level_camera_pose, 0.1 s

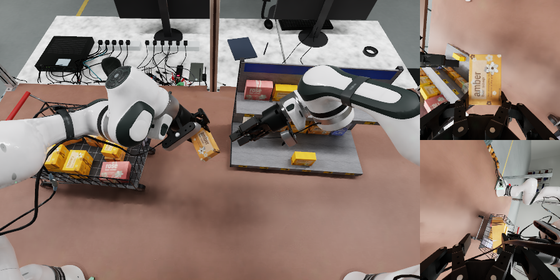R 88 662 420, -81 52 -25, -45 -84 -29, 68. L -33 673 451, 48 87 14, -81 49 -31, 63. Camera 1011, 0 84 54, 100 0 0
R522666355419552475455416471068 L492668363548587514419549469063

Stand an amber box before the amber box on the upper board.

R521664357416550478456415472068 L498672365548587513417549474022
